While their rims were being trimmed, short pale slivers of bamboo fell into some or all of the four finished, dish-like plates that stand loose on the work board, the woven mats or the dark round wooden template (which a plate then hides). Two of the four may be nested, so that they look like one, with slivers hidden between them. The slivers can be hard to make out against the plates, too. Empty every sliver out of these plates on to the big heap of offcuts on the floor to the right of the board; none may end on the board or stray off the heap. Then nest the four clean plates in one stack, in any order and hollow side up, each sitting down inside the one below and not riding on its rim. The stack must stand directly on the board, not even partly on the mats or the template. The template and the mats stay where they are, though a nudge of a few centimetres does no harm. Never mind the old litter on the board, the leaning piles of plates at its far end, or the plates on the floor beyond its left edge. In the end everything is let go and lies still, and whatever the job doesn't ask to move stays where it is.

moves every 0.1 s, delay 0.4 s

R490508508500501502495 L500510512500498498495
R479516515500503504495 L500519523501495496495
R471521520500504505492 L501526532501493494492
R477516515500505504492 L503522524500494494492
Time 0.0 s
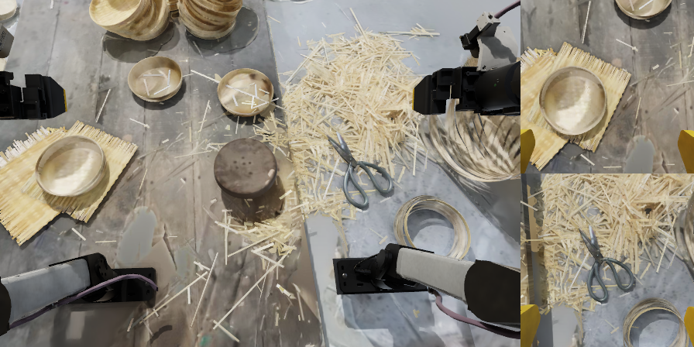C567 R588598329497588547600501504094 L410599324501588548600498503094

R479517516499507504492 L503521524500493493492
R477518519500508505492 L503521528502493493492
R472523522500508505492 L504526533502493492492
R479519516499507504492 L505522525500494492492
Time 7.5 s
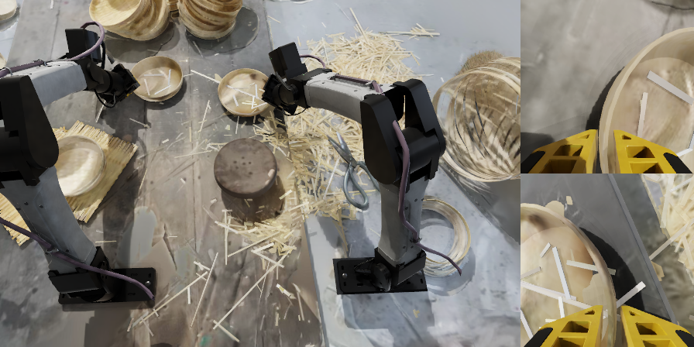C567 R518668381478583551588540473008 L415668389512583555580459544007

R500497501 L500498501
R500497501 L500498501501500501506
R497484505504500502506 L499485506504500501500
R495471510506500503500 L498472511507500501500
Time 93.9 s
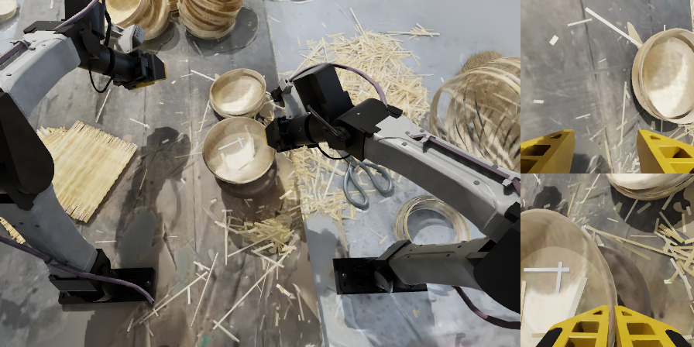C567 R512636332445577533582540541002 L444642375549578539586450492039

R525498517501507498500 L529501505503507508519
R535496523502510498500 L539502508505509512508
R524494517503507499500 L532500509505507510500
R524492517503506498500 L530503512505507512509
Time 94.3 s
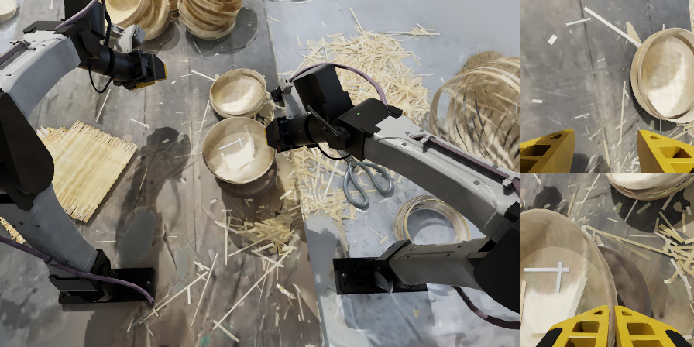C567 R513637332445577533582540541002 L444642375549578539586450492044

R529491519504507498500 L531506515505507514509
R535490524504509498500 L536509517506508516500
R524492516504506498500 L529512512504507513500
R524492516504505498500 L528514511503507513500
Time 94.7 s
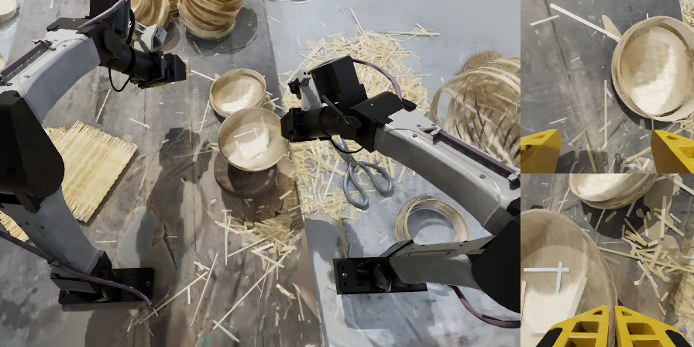C567 R522637338451579537587539531002 L455641375547580537588455483060

R529493519504507497500 L530513513504507515500
R536493524503509497500 L536512517506508516500
R525495517503506497500 L530512511504507513500
R525498517502505497500 L529512511504507514500
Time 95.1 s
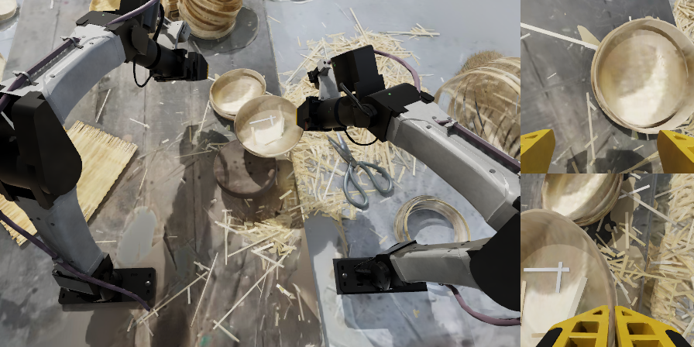C567 R531636344456579543590537523002 L466640377542582537590465474066

R529500519502507496500 L531512513505508515500
R536499524502509496500 L537512517507509516500
R525500516502506497500 L530513511505507513500
R526500516501506496500 L525517510505506512500
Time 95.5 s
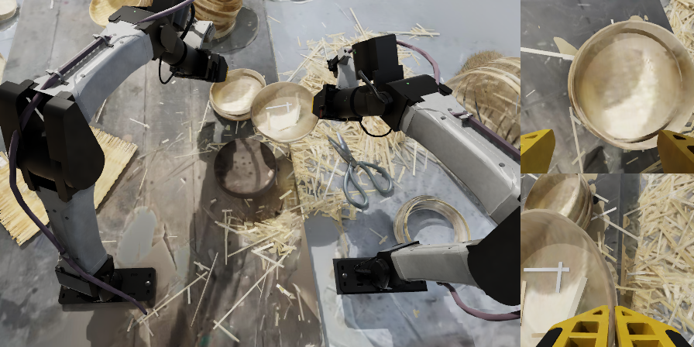C567 R541633351462579548592535515002 L477641378537585537591476466066

R529500519501507496500 L521519511504505512500
R537500524502509496500 L523522513505506513500
R530501518502507496500 L521522509504505511500
R529503518502507496500 L514521505503504509500
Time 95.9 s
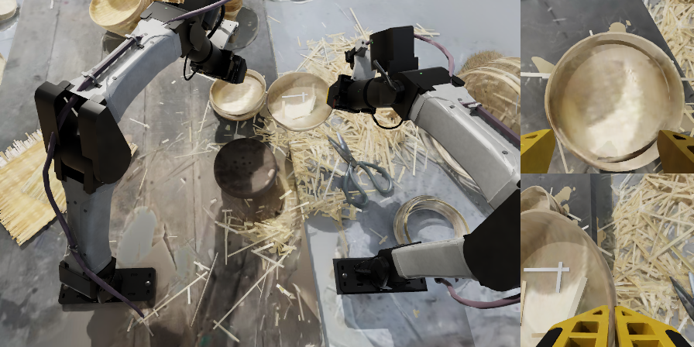C567 R550633357469579552594533506001 L487642381532587538589486457066

R530504522503508496500 L506517504502502506500
R537506526503510496500 L502516506502501505500
R529505519502508496500 L502516505502501505500
R528507519502508496500 L502517504501501505500
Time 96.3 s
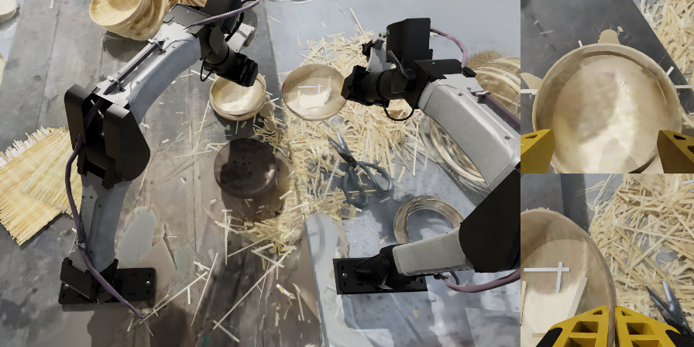C567 R560634362476580555595531497001 L493645382527588539588494453066

R530508521503509496500 L501518503500501505500
R536512525503511496500 L502518502500501505500
R530511518501509497500 L502518503500501505500
R529511518501509497500 L502518502500501505500
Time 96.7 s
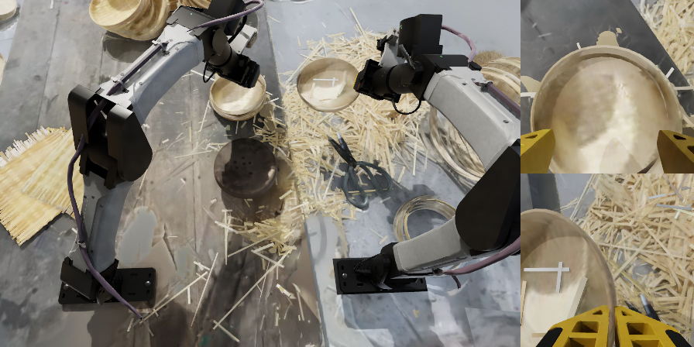C567 R570636369484580558595528488001 L494646383526588540588496452066

R530510521503510497500 L502516502500501504500
R536513524503512496500 L503509501
R529513517501510497500 L502503500
R530510517501509495500
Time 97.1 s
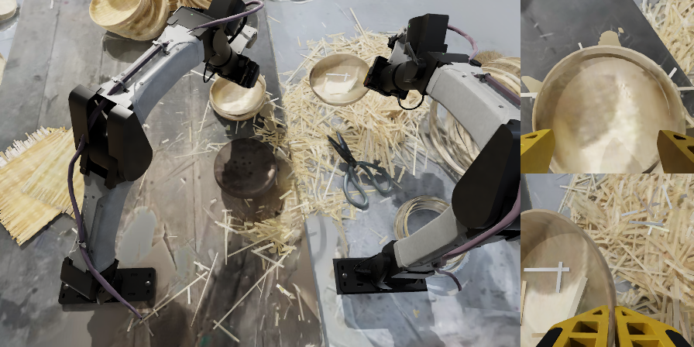C567 R579640375492580559594525479001 L494647383525588540588497452066

R533506521502509494500
R539505526503509492500
R531505518502507494500
R531501517501505491500
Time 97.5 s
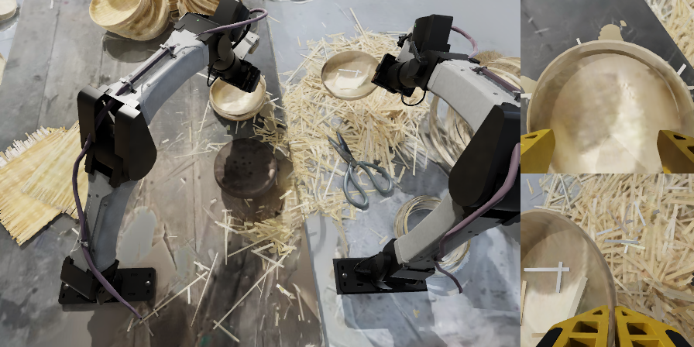C567 R589645381500580561593523470001 L494650383523589540587500451066

R533496520500503487500
R539493524500502484500
R532497515499502487500
R530499511498501485500
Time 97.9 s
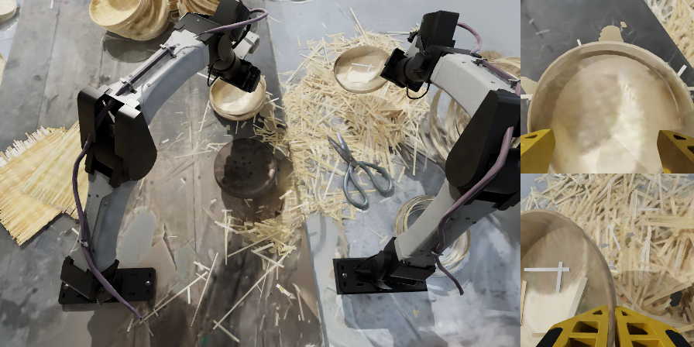C567 R598647388509578561591519463001 L494650384523589540587500451066

R528497510497500482500
R529495509497500477500
R530495505496501473500
R526495501496501471500
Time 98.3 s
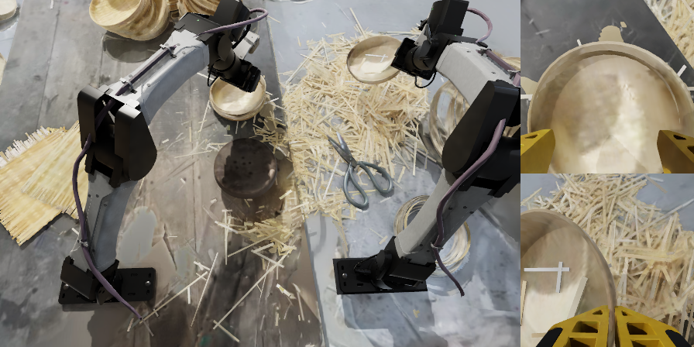C567 R608644395520576562591509460001 L494650384523589540587500451066

R521493499496501469500
R512494495495501469500
R503500490493501469500
R496504485491501469500
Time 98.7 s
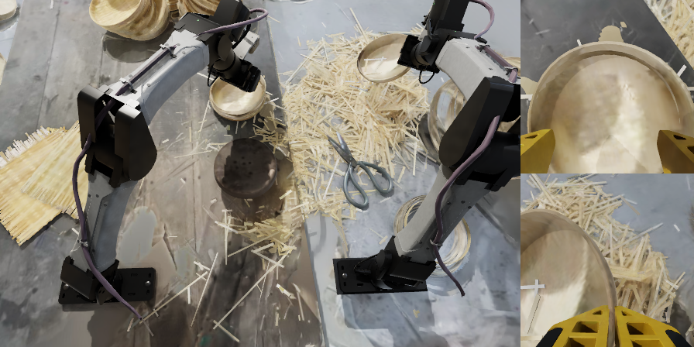C567 R615642398535571561591490460001 L494650384523589540587500451066

R495500483492502469500
R493496482492503469500
R492492481493503469500
R490491482493504468500
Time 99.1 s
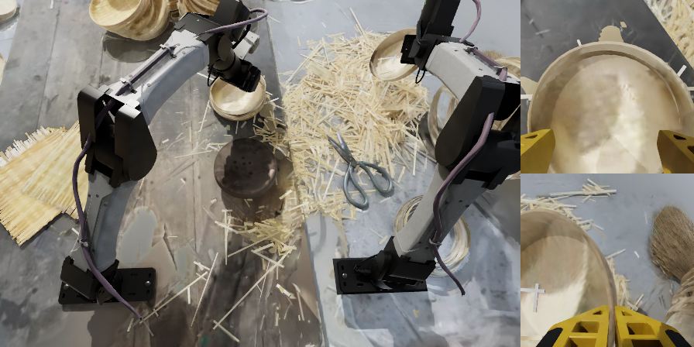C567 R619639400554558561584464459001 L494650384523589540587500451066

R488492481492504468500
R484495482491504468500
R482502482489505469500
R481511483486505471500
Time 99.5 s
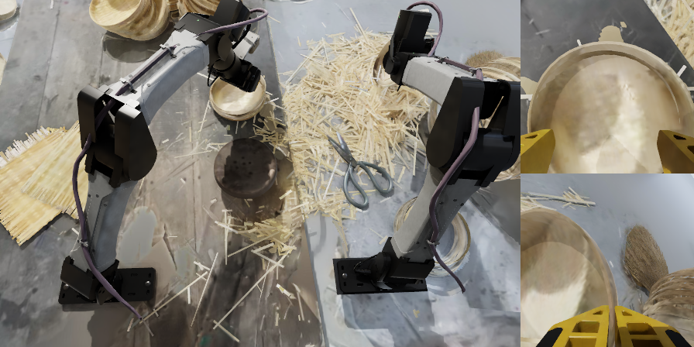C567 R615638399568541560570441460001 L494650384523589540587500451066

R483520484483505474500
R486521485483505477500
R491519487484504483500
R492517488485504486500
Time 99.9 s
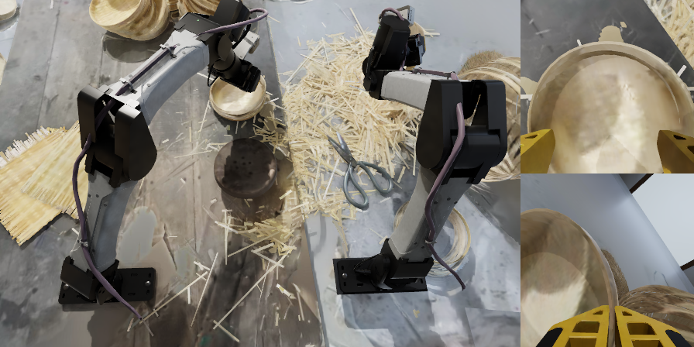C567 R609631398578515560549426454001 L494650384523589540587500451066

R491514490489503488500
R489514491490502488500
R487517492489502488500
R488517492489502488500
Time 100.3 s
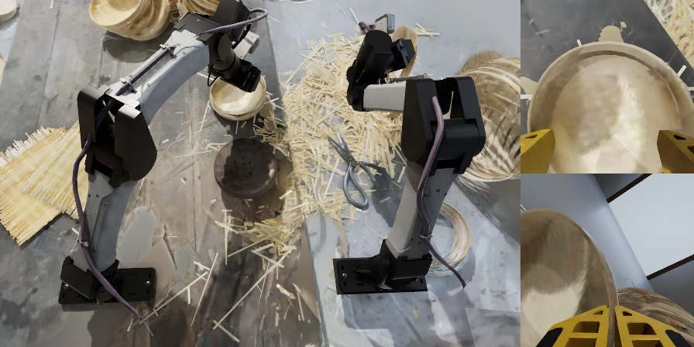C567 R604632397582503557532415459001 L494650384523589540587500451066

R489517493489501489500
R492515494490501492500
R495513494491501495500
R496511495493500497500
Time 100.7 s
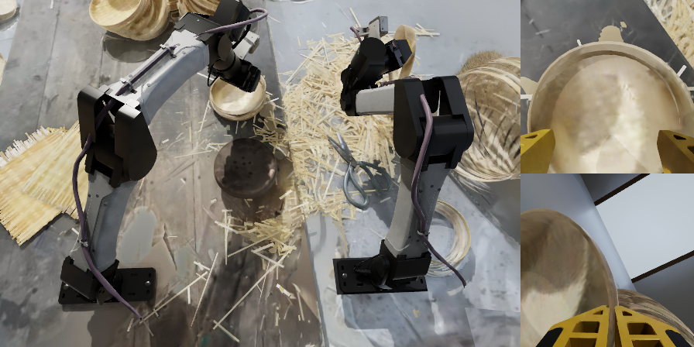C567 R602632396583495556522412458001 L494650384523589540587500451066

R496510495495500498500
R496510495496500499500
R496510495496500499500
R496510495497500499500
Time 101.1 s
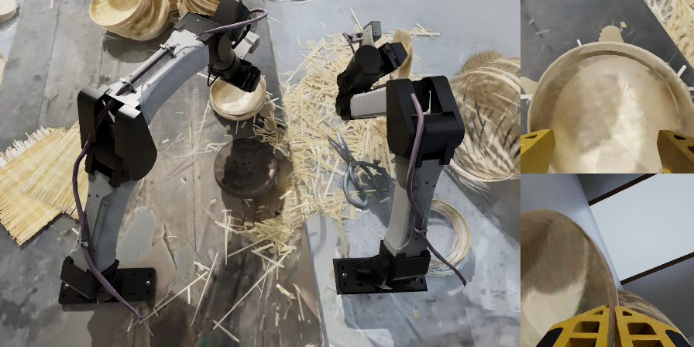C567 R600633396583492555516408463001 L494650384523589540587500451066

R497507497
R499505498
R500503499
hold
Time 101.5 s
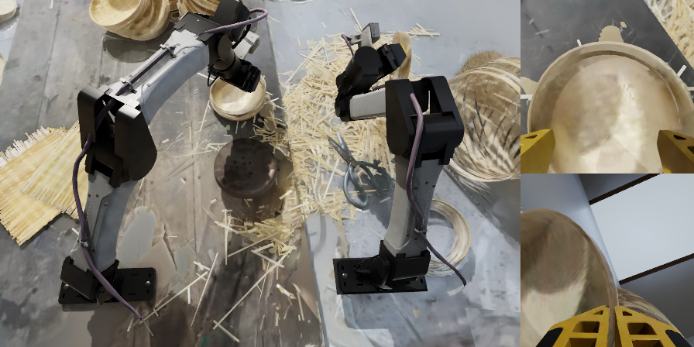C567 R600634395583493555515407465001 L494650384523589540587500451066

hold
hold
L500512500
L500524501
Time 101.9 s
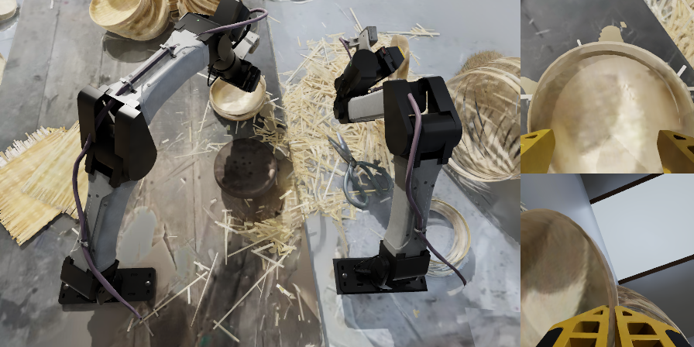C567 R599636395583493555514407467001 L494650384523589540587500451066

L498530498
L498526498
L498517499
L498511500
L498509501
L497507500
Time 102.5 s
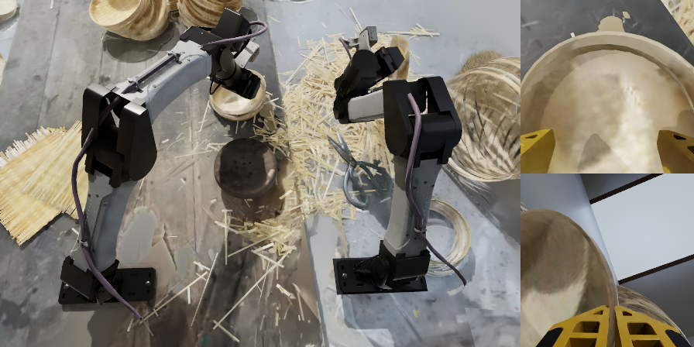C567 R599636395583493555514407467001 L494659384523589540587500451066

L496507501
L496506502
L497506501
L496508500
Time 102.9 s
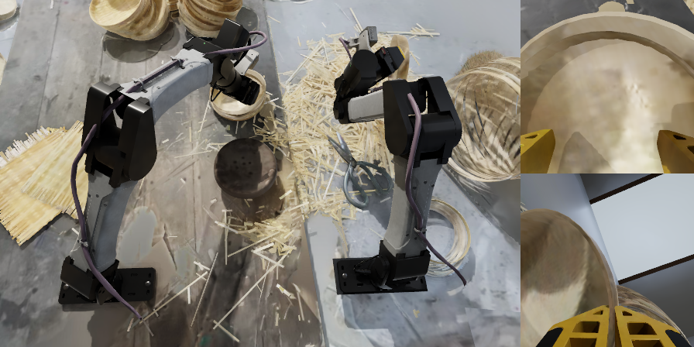C567 R599636395583493555514407467001 L494664384523589540587500451066

L495510499
L495513499
L494515498
L494513497
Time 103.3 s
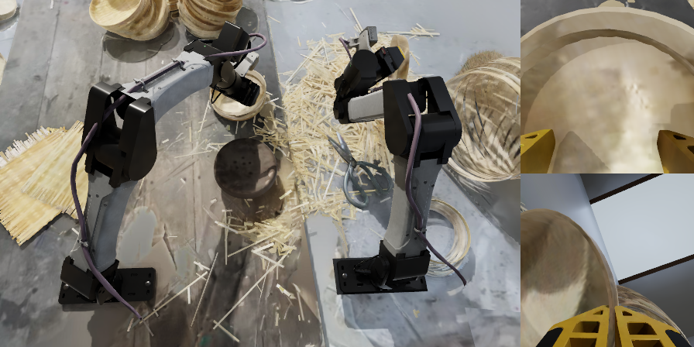C567 R599636395583493555514407467001 L494665384523588541587500451066

L494512496497500501500
L494511496497500501500
L494511496497500501500
L494510496497500501500
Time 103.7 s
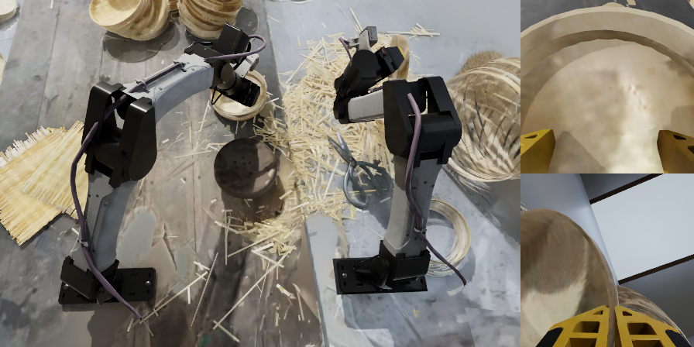C567 R599636395583493555514407467001 L495666385524587543587500451066

L495510495496500502500
L495509495497500501500
L496508496497500501500
L497507497
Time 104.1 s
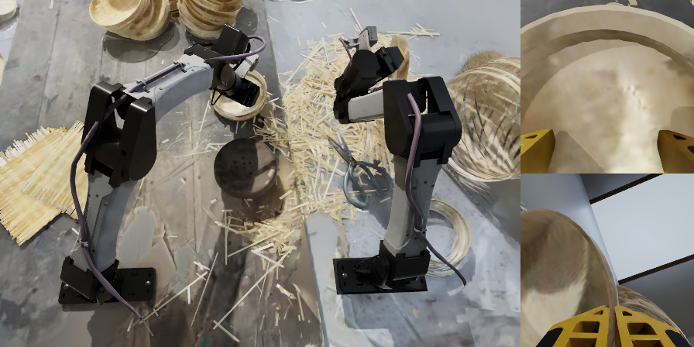C567 R599636395583493555514407467001 L494666385524587543587500451066

L497506497
L498505498
L498505498
L498505499
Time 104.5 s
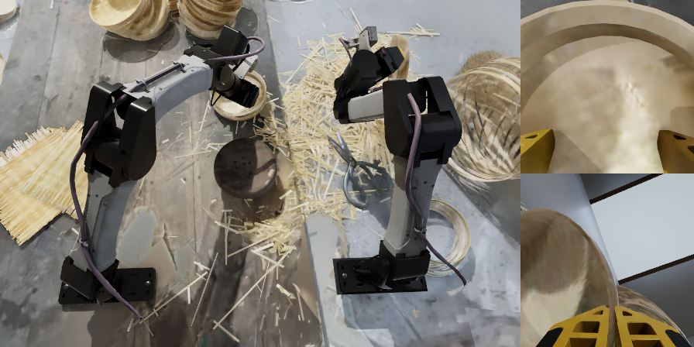C567 R599636395583493555514407467001 L494667385524587543587500451066

L498504499
L499504499
L499504499
L499504499
L499504499
L499504499
L499504499
L499504499
L499504499
L499504499
L499504499
L499504499
L499504499
L499504499
L499504499
L499504499
L501490504502500499500
L503476508505500498500
R486490497500499509500 L503459506505500498500
R472480494500499517500 L503442506506500497500
R461457489509500525500 L500431508507499495500
R458429488523502531500 L499421512510498493500
R474430495530505526500 L502425516512498492500
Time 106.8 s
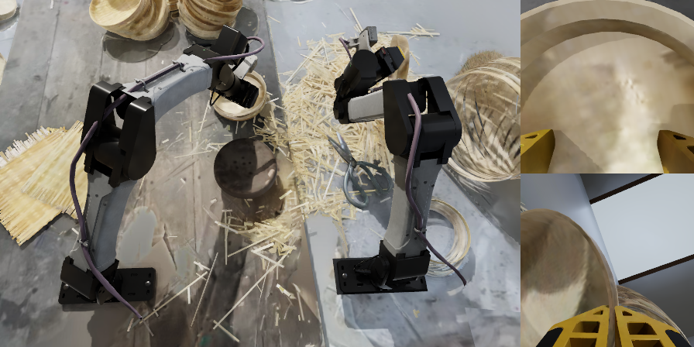C567 R599638395583495555514406470001 L493667383523589540587500451066

R489444500531506520500 L507431518515499491500
R489458497521506518500 L498432515514496487500
R479461493512504520500 L485432510512494484500
R475452497517503521500 L481435509511493485500
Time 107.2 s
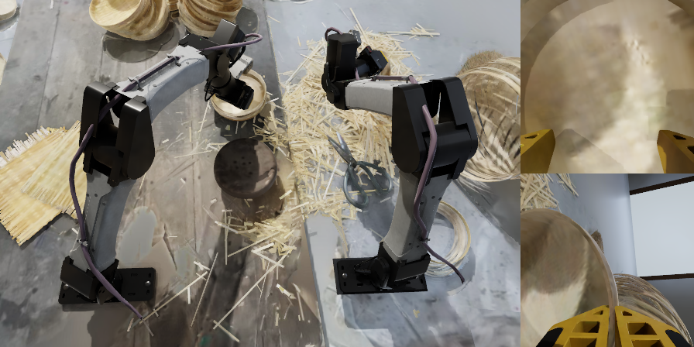C567 R587637392580520556531406488001 L489664379518593531588499452066

R468444500523503525500 L476438509510491484500
R467446497519503527500 L476444505509491483500
R471452498518503525500 L482448503509492484500
R466459500519503527500 L479447504509492483500
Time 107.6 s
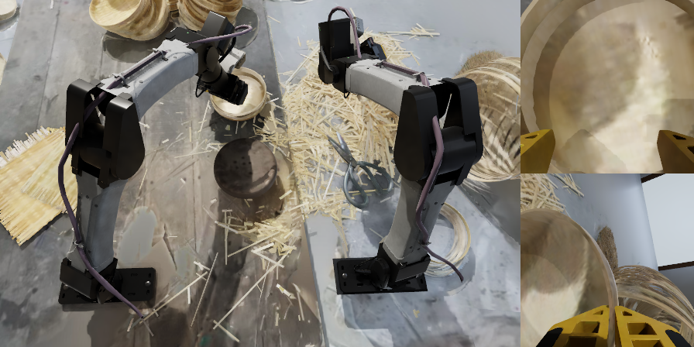C567 R582632390580528553543412482001 L484659379522592531589494455066

R464471496514502526500 L477445504509491482500
R467479498511502523500 L481447505509493484500
R463488497509501523500 L478446506509492484495
R460494496507501524500 L476447504509492483495
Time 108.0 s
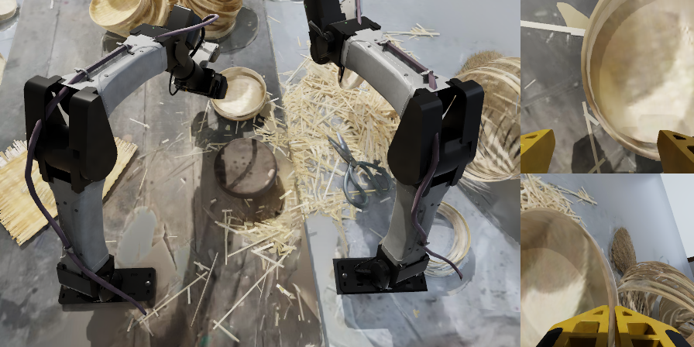C567 R573621388574540554559424474001 L472656378528591531592484465066

R464494496506501521500 L480449504510493485500
R462495496506501523500 L477448505510492485500
R461497494505502524500 L476447504510492485500
R466498494505502521500 L480449505510493486500
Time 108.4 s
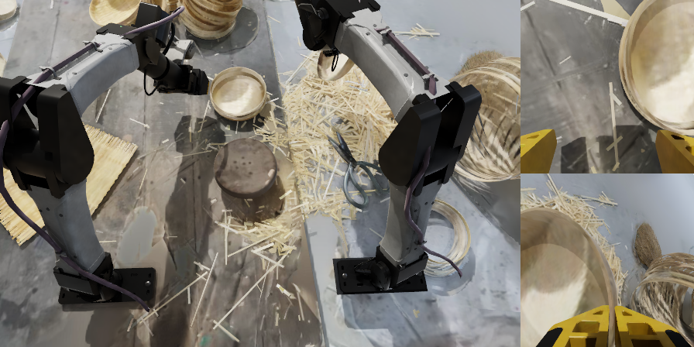C567 R563616386565551556573439469001 L461653376535589530593472476063

R463503494504501522500 L481457506509493488500
R461508492503501523500 L484466505507494488500
R469505494503501519500 L491469505507496491500
R468511493502500520500 L497466507508498494500
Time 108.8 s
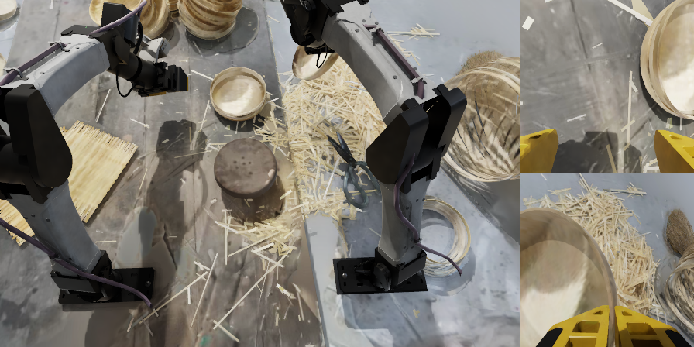C567 R551616384554561557584456468001 L450650374542585532591460487062

R468517493502500522500 L504465508510500496500
R475516490500500519500 L506465509510501497500
R474510487501500520500 L505465510511500498500
R471504488504500523500 L504465511511500498500
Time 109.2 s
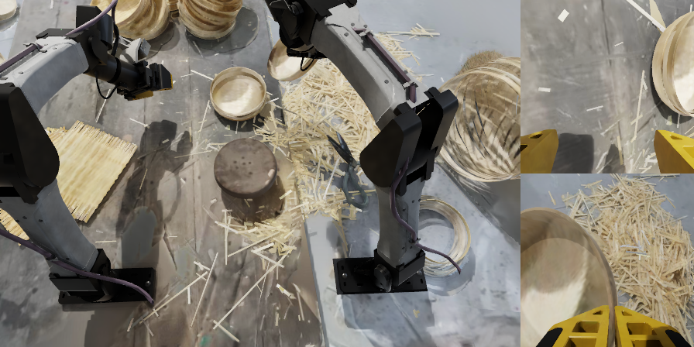C567 R540620383541569559591475466001 L443650373546583532588452496062

R475498488504500521500 L504465511511500498500
R474501487503499521500 L504467511511500499500
R471504488503499523500 L503471509509500499500
R475502488502499520500 L502481507506500500500
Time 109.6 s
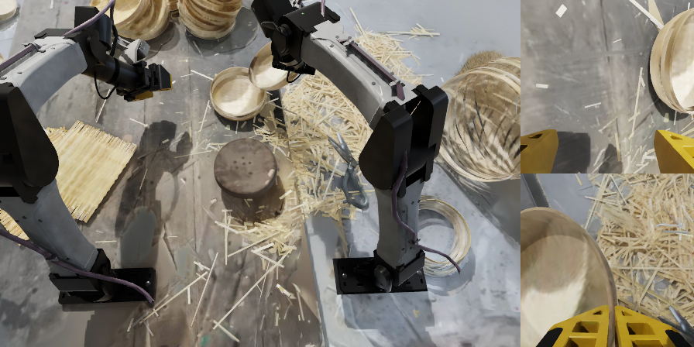C567 R532632382528576558594491466001 L443650372548582531587451496062

R474503487501499520500 L502491505503500500500
R473501489502499520500 L501498503
R474500489502499520500 L500499502
R482492491502499514500
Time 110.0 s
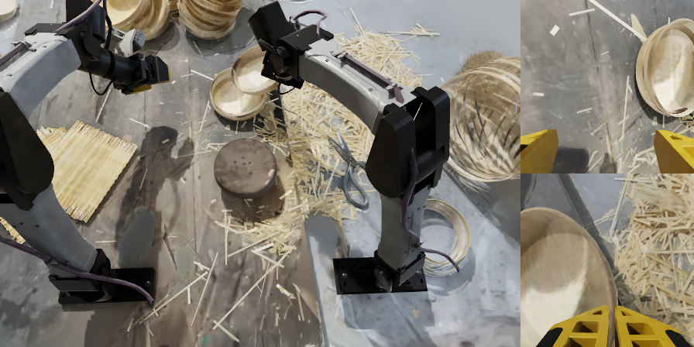C567 R524640380513579560593511466001 L444643374549579537586450493062

R487491492501499511500
R489489495503500510500
R490491495503499509500
R491491494502499508500
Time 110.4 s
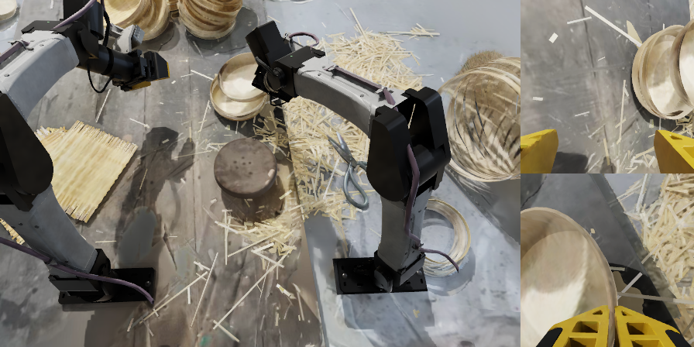C567 R516648378499580560590527466001 L444641375549578539586450492062

R492488496503499507500
R493487497503499506500
R493488496503499505500
R493489497502499505500
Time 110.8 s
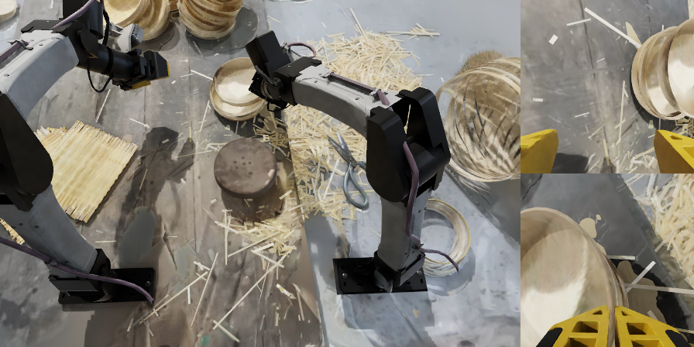C567 R514653377494579560588533466001 L444641375549578539586450492062

R493489497502499505500
R494487498502499505500
R496488497502499503500
R497486497502499503500
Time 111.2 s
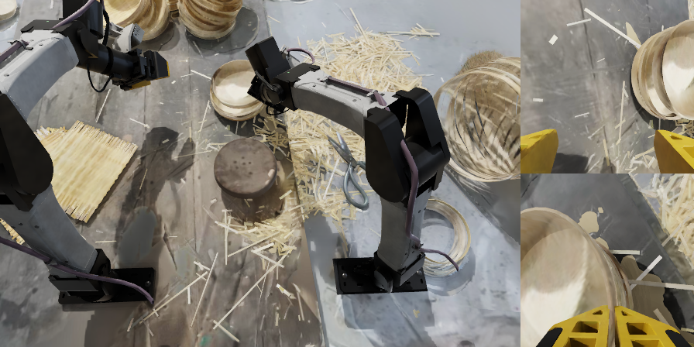C567 R512655376491579561587537466001 L444641375549578539586450492062

R497486498502499502500
R497485498502499502500
R496484499503499502500
R497484499503499502500
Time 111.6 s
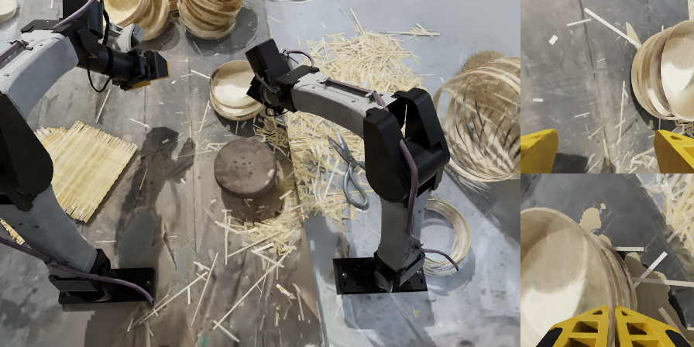C567 R512656376489579561586538466001 L444641375549578539586450492062

R498486499502499502500
R500490500
R500496500
hold
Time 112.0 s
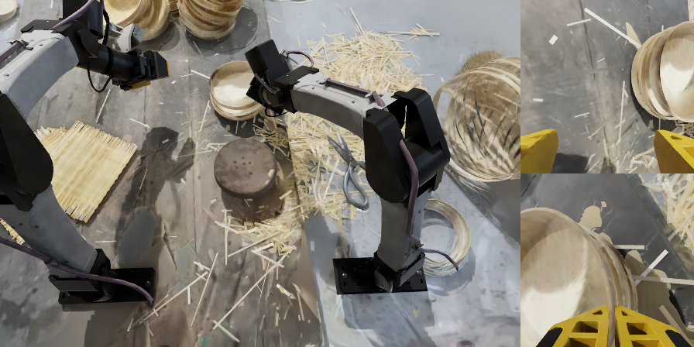C567 R511655376488578561586539466001 L444641375549578539586450492062

hold
hold
hold
hold
